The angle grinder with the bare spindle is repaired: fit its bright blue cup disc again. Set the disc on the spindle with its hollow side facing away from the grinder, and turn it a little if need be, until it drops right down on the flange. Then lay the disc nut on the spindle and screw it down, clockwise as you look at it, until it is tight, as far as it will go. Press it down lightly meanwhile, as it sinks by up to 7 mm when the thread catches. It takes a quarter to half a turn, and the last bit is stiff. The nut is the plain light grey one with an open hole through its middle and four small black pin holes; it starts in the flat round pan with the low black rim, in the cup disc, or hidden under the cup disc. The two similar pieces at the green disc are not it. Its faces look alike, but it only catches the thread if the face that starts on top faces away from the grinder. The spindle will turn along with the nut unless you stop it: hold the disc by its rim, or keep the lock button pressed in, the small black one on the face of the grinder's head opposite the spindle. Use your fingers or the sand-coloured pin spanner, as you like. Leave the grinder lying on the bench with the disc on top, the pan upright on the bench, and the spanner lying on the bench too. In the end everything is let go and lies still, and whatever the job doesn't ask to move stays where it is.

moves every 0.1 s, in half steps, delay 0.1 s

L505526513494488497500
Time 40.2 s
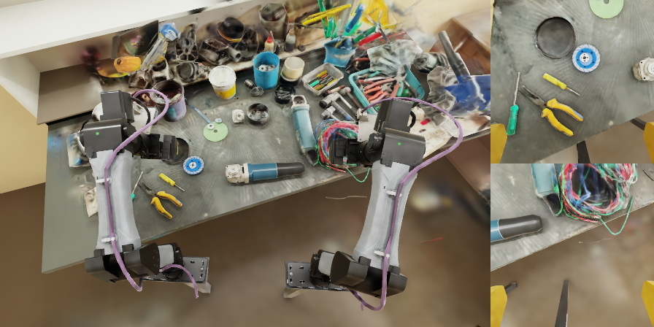C561 R570665348501588548600503492093 L433663353503589546600501492093

L511554523489476495500
L511558527487476494500
L508564537486468496500
L503564543488460497500
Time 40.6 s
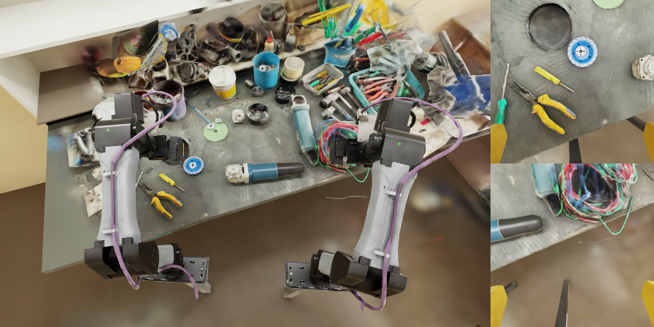C561 R570665348501588548600503492093 L436670355503592540600498498093

L504556537492464497500
L504562539490462497500
L503564541490460497500
L504556537490464499500
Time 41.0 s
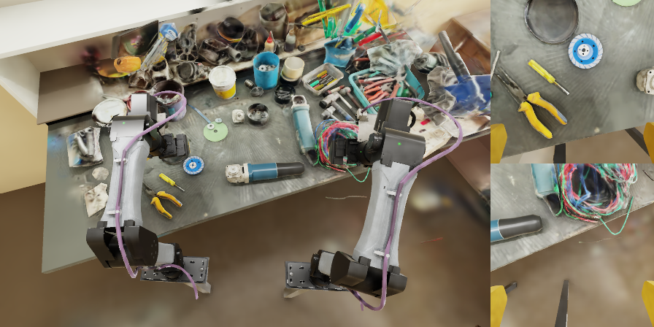C561 R570665348501588548600503492093 L438680360499595532599496514093

L504564537488462499489
L506566539488460497489
L505560531490464499494
L506568533488464499484
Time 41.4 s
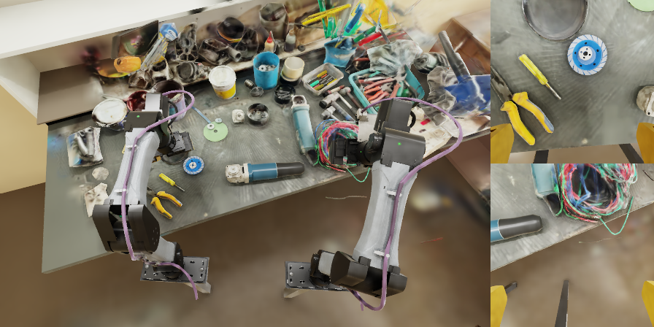C561 R570665348501588548600503492093 L440691365497597525595495530083

L506570533486460498484
L505560531488466499492
L507568529486464498485
L508568531486462498485
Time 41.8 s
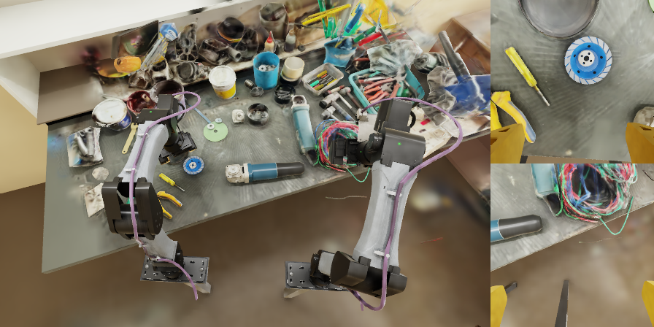C561 R570665348501588548600503492093 L441701370496599516589496545064

L507558527488466499492
L508562531486466498484
L508552533490466499484
L510548535490468497492
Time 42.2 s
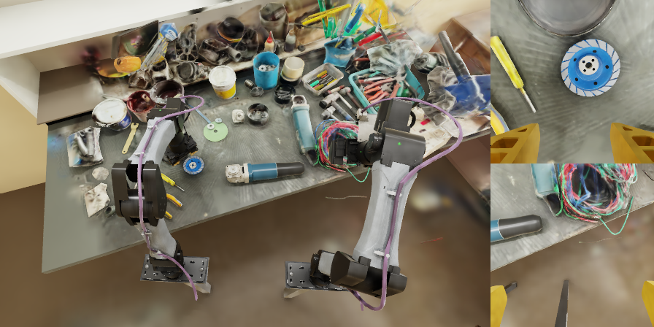C561 R570665348501588548600503492093 L443712374496600507581499559042

L509530525494476499500
L510524521494480497500
L510518519494482497500
L510522517494482497500
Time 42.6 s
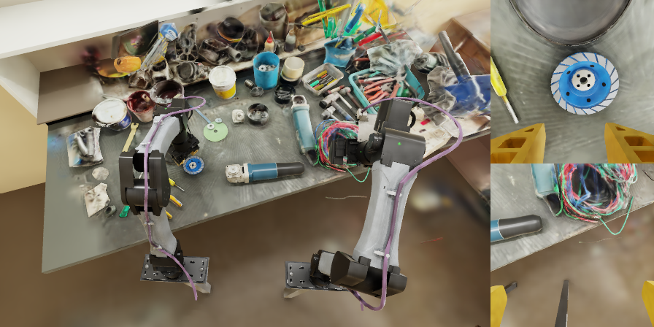C561 R570665348501588548600503492093 L443719378496600503573501568038

L511524513492484497500
L513520510492486497500
L513516510494488497500
L513516508494490495500
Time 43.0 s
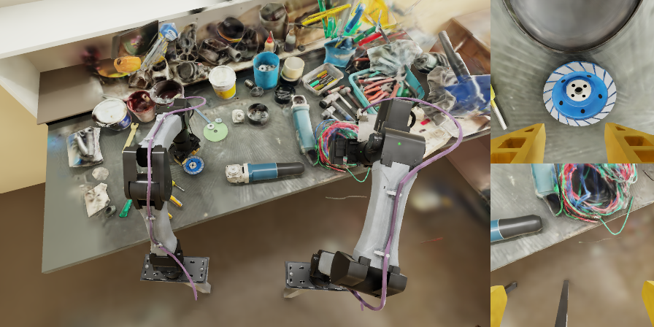C561 R570665348501588548600503492093 L443722380496600501568502573038

L513516508493490495500
L511516509493492495500
L511510505494494497500
L510506499494496497500
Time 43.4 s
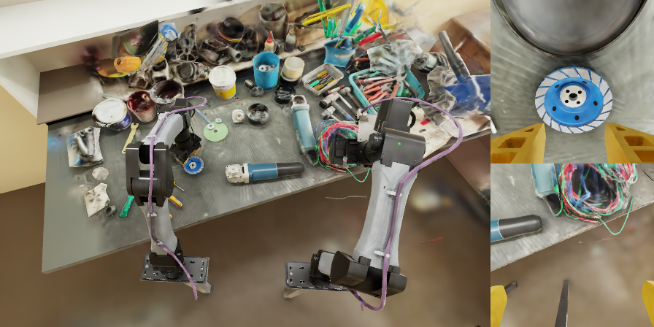C561 R570665348501588548600503492093 L444725381496600499565503576038

L508502497496496498500
L508502497
L508502497
L508502497
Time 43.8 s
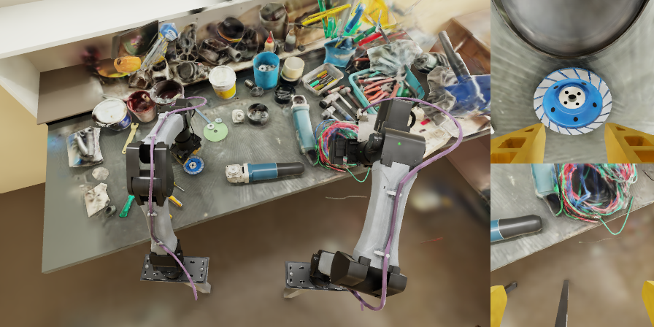C561 R570665348501588548600503492093 L444725382497600499565503576038

L508502497
L506502497
L503500494
L501500492
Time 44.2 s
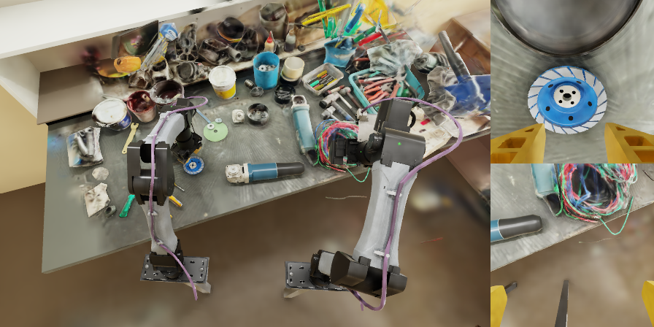C561 R570665348501588548600503492093 L445725382497600499564502577038

L499500492
L499500492
L499500494
hold
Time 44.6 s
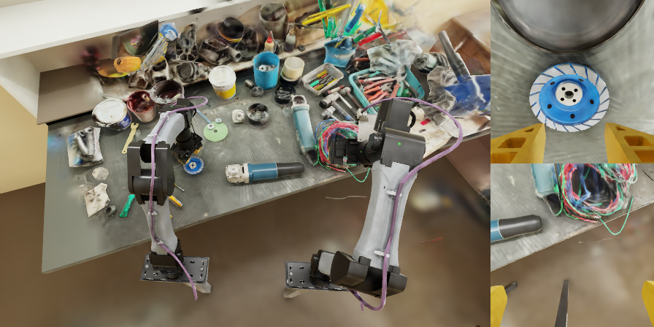C561 R570665348501588548600503492093 L445725381498600498564503577038

hold
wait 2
L498518498
L499532494
L499542492
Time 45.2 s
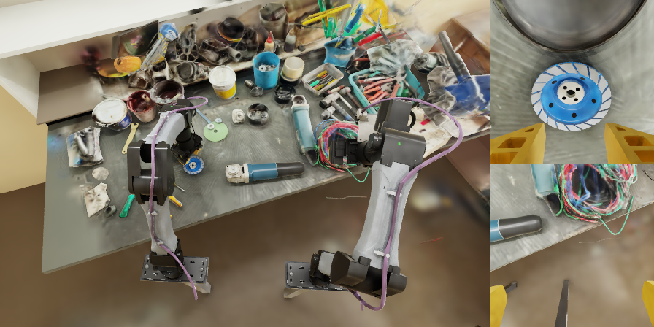C561 R570665348501588548600503492093 L445726381498600497564504577038

L499542494
L500538502
L499534506
L499534506
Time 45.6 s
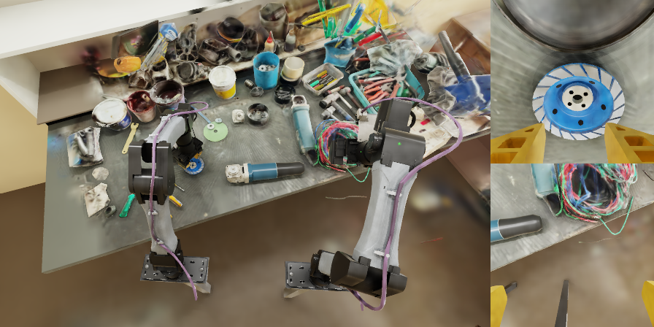C561 R570665348501588548600503492093 L445730379497600496564505577038

L500528504
L500528504
L500528504
L500532502
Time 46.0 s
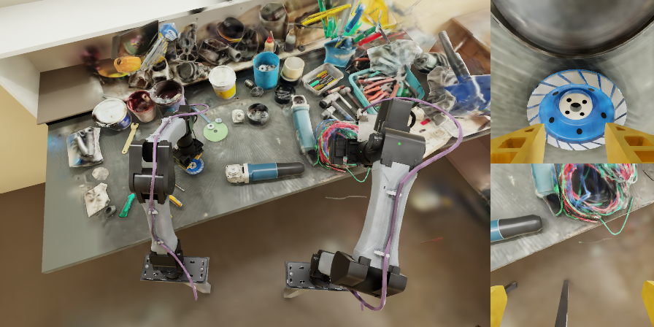C561 R570665348501588548600503492093 L445732380498600496564505577038

L500530502
L500524500
L500518502
L500514502
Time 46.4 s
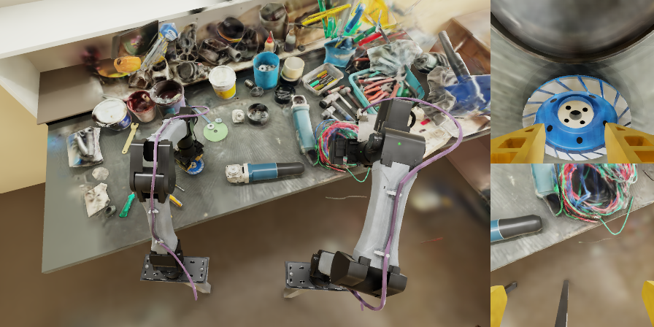C561 R570665348501588548600503492093 L445735380498600496564505577038

L500514500
L500514500
L500510500
L500504502
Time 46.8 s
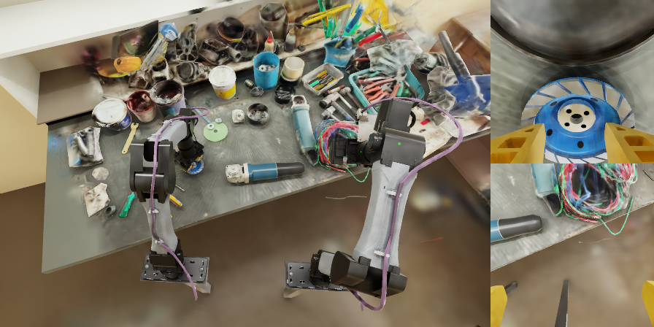C561 R570665348501588548600503492093 L445736379498600497564504577038

L500502504
hold
hold
hold
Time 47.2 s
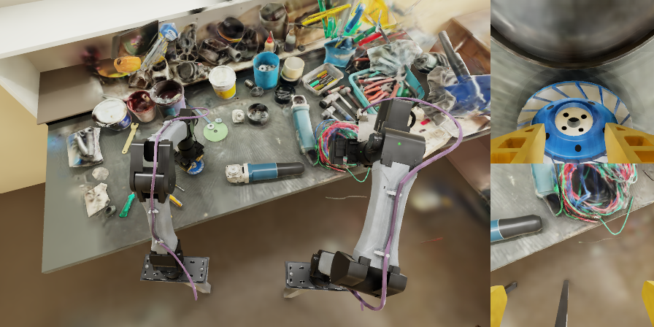C561 R570665348501588548600503492093 L445736380498600498564503577038

hold
L500504498
L500508498
L500512498498500500495
L500512500498500500495
L500510500500500500494
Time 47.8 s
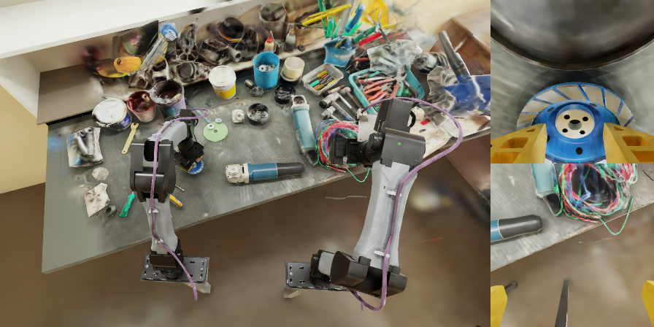C561 R570665348501588548600503492093 L445737380498600497564504577034

L500506500
hold
hold
L500500502500500500480
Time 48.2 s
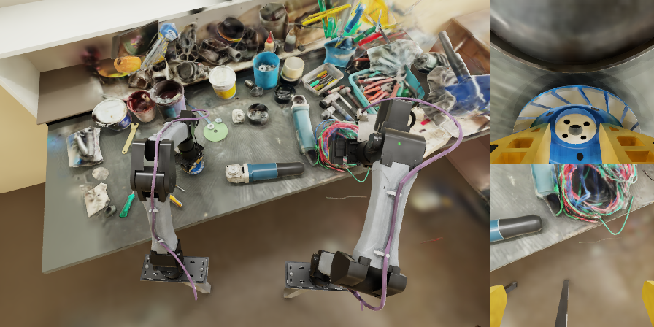C561 R570665348501588548600503492093 L445738380498600497564504577030

L500500502500500500480
L500498502500500500484
L500500502500500500485
L500498502500500500485
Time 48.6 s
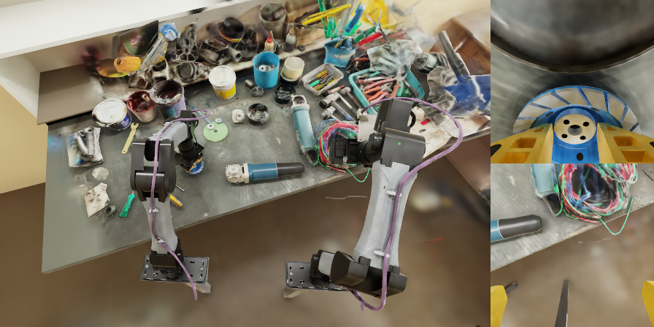C561 R570665348501588548600503492093 L445738380498600497564504577027

R473514507500494500500 L498478502
R448526514498490500500 L498456502
R427536518498486500500 L496434502
R448520514504492498500 L496436502
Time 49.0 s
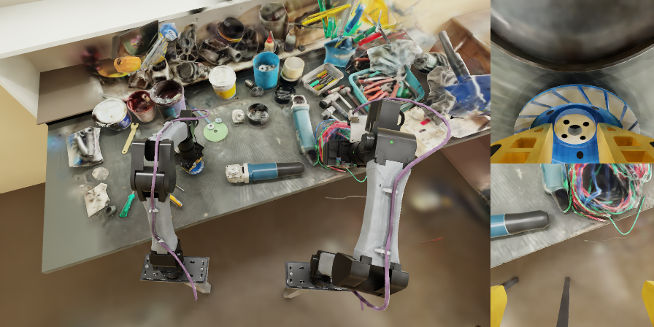C561 R562670350497590544600504500093 L445737380498600496564504577027

R454516515506496497500 L489422493504492498490
R450514516508494497500 L484406484508484497490
R433522519508490497500 L480386484513478495490
R452514515508496499500 L481396488513480495490
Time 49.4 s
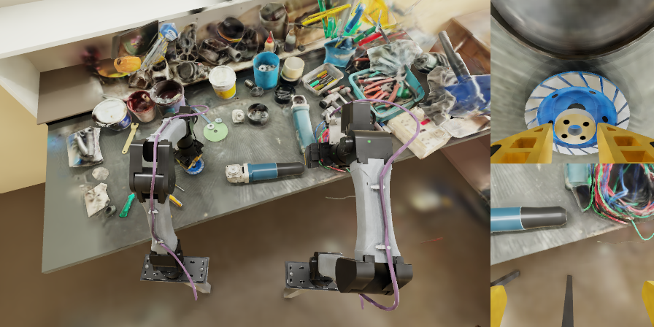C561 R554675352494590543600503507093 L445732379498600497562504578027

R454514517508498499500 L476402483513476495490
R449514520508496499500 L474406479513474495490
R435524523506492497500 L472396477515470494490
R451520521506494499500 L476408479513476493490
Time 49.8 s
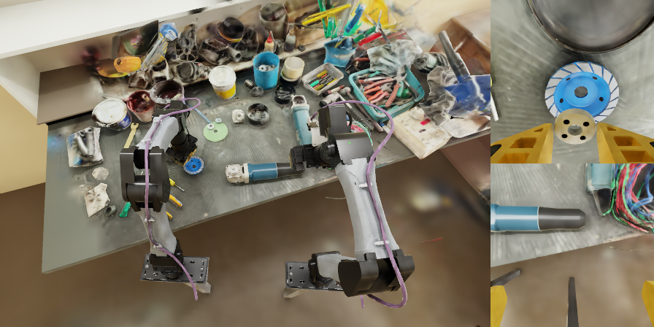C561 R544679353492590543599503513093 L442721378500600502554498584027

R453524525504496498500 L476410477513474493490
R448530528502494498500 L477410475513472493490
R432538528502490498500 L475400473515468494490
R449530522502494498500 L478408479515474494490
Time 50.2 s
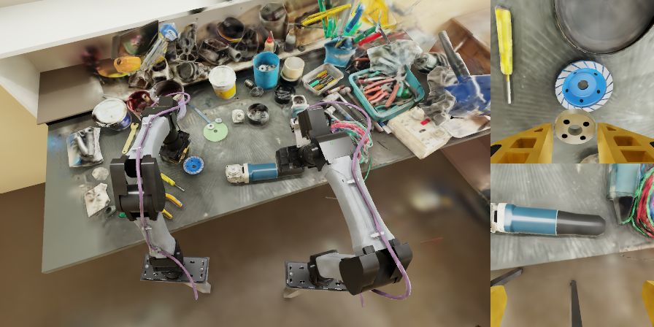C561 R534684356489590542598503520093 L438712376502600507543493590027

R451528525502496498500 L478404479517474494490
R444526528504494498500 L476402479517472494490
R428536528502490498500 L473394475519468494490
R447530522502492498500 L478406479519474496490
